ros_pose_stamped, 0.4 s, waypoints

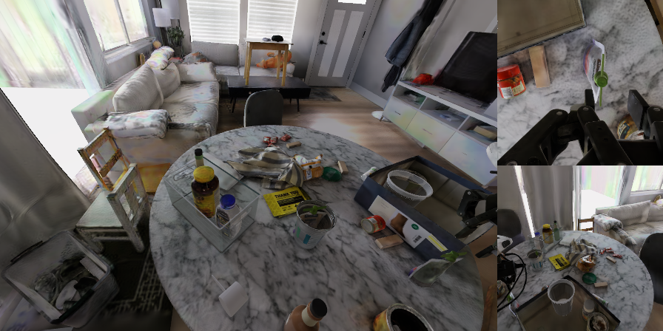R 294 -108 176, 0 0 -100, -86 52 0, 39. Camera 431 387 515, 59 -52 -62, -63 -78 5
pose: {position: {x: 0.2938, y: -0.1083, z: 0.1760}, orientation: {x: 0.492, y: -0.870, z: 0.000, w: 0.000}}
gripper: {position: 0.0386}

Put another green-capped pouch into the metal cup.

pose: {position: {x: 0.2945, y: -0.1091, z: 0.1179}, orientation: {x: 0.492, y: -0.871, z: 0.000, w: 0.002}}
gripper: {position: 0.0384}
